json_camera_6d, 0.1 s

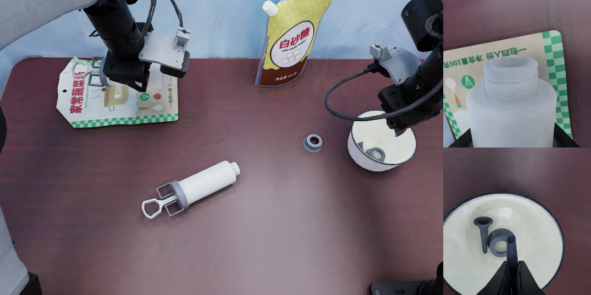R 305 -47 589, 3 38 93, 92 -37 12, 8. L -147 -134 628, 7 34 94, -10 94 -33, 43. Camera 584, 3 -49 -87
{"right": {"position": [0.305, -0.047, 0.589], "rotation": [-0.392, -0.848, 0.358, 0.920, -0.374, 0.121], "gripper": 0.008}, "left": {"position": [-0.147, -0.134, 0.628], "rotation": [0.992, 0.073, -0.105, -0.104, 0.937, -0.333], "gripper": 0.043}}

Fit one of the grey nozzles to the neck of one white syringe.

{"right": {"position": [0.283, -0.068, 0.563], "rotation": [-0.428, -0.886, 0.177, 0.904, -0.424, 0.058], "gripper": 0.003}, "left": {"position": [-0.119, -0.146, 0.609], "rotation": [0.987, -0.078, -0.143, 0.057, 0.987, -0.148], "gripper": 0.031}}
